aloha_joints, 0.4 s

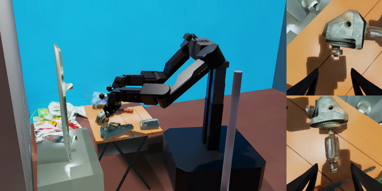R joints -41 10 25 -61 -28 32 67, 579 -85 77, 34 39 -86, 74 -67 -1, 60. L joints 58 -19 -64 56 64 -6 -60, 601 90 80, 26 -34 -91, -59 -80 13, 58. Camera 591 1778 817, -11 -93 -34, -99 12 0
[1.004, -0.339, -1.115, 0.970, 1.119, -0.100, -1.054, 0.58, -0.723, 0.169, 0.435, -1.061, -0.489, 0.561, 1.171, 0.60]

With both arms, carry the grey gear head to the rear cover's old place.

[1.031, -0.305, -1.121, 0.899, 1.122, -0.165, -1.037, 0.58, -0.774, 0.133, 0.465, -0.984, -0.476, 0.588, 1.158, 0.59]
